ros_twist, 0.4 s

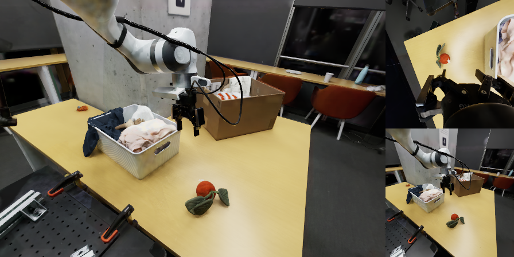R 647 -135 253, -13 -21 -97, 21 95 -24, 89. Camera 170 -429 624, 74 42 -53, 53 -84 7

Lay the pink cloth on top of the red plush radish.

twist: {linear: {x: 0.011, y: 0.147, z: 0.001}, angular: {x: -0.42, y: -0.03, z: 0.18}}
gripper: {position: 0.082}
